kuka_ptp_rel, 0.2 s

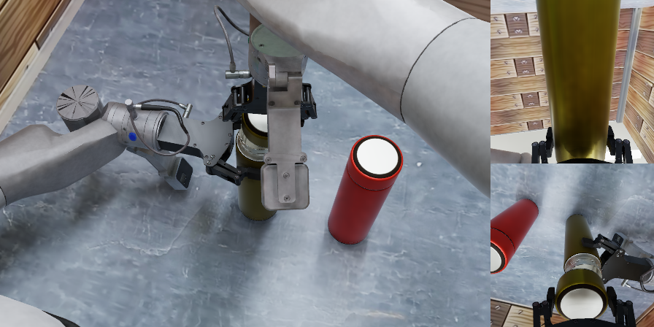R joints 127 12 -125 -82 2 -48 49, 461 -36 271, 16 6 -98, -33 95 0, 68. L joints -41 26 54 -57 126 18 66, 467 -23 174, 2 -100 9, 100 2 0, 65. Camera 85 -114 865, 46 13 -88, 28 -96 1

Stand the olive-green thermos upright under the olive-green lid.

R: PTP_REL {A1 -0.30, A2 0.03, A3 0.04, A4 -0.15, A5 -0.34, A6 0.28, A7 -0.12}
R: GRIP(26.9)
L: PTP_REL {A1 -0.05, A2 -0.11, A3 0.38, A4 0.40, A5 -0.14, A6 0.45, A7 -0.07}
L: GRIP(24.0)
